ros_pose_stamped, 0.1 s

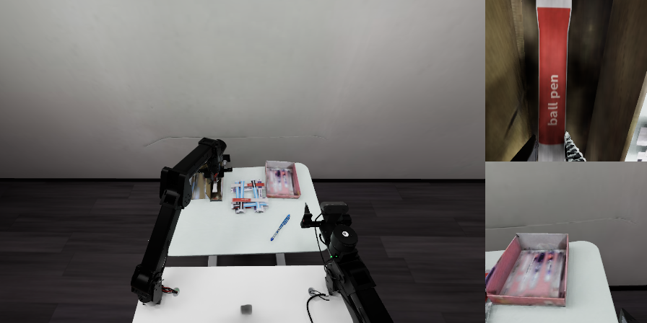R 239 -286 187, 97 3 -22, 0 -99 -10, 88. L 472 131 56, 0 7 -100, 4 -100 -7, 19. Camera -87 -9 863, 64 0 -77, -4 -100 -3
right_pose: {position: {x: 0.2388, y: -0.2859, z: 0.1867}, orientation: {x: -0.782, y: 0.030, z: -0.622, w: 0.040}}
right_gripper: {position: 0.0878}
left_pose: {position: {x: 0.4723, y: 0.1310, z: 0.0559}, orientation: {x: -0.999, y: -0.018, z: -0.001, w: 0.033}}
left_gripper: {position: 0.0190}

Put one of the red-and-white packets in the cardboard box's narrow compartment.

left_pose: {position: {x: 0.4698, y: 0.1314, z: 0.0524}, orientation: {x: -0.999, y: -0.018, z: 0.007, w: 0.033}}
left_gripper: {position: 0.0319}
